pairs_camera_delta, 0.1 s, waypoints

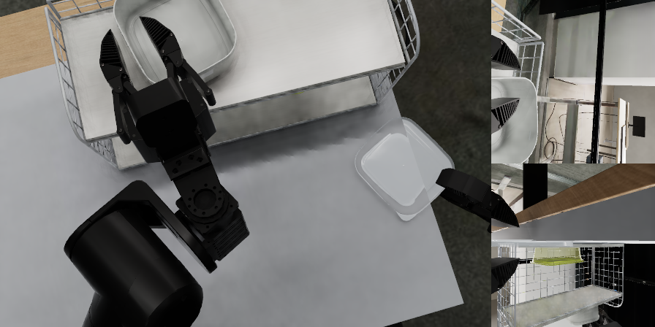R 284 24 969, -87 -48 8, 0 -16 -99, 35. L -124 -138 736, -40 -81 43, 91 -41 6, 33. Camera 965, 0 -15 -99

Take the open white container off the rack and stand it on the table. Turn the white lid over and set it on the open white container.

R: position x=-1 y=+0 z=+0 rotation rx=+0.2 ry=+0.1 rz=-0.3 grip=-35 | L: position x=+0 y=+0 z=+0 rotation rx=-0.1 ry=-0.1 rz=-0.1 grip=-33
